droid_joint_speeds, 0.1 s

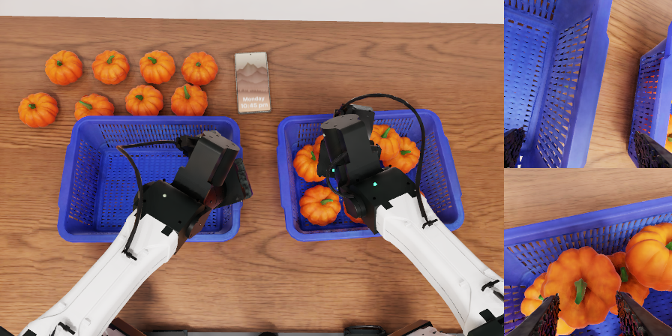R joints 25 85 56 -23 21 23, 372 -145 142, 66 -9 -74, -11 -99 2, 36. L joints -32 78 56 -36 -2 -45, 298 77 149, 47 -23 -85, 17 -92 34, 71. Camera 46 35 896, 35 -1 -94, 1 -100 1

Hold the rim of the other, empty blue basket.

[0.02, -0.04, 0.01, -0.07, -0.01, 0.05, 0.60, 0.78, 0.23, 0.55, -0.46, 0.12, 0.91, 0.15]
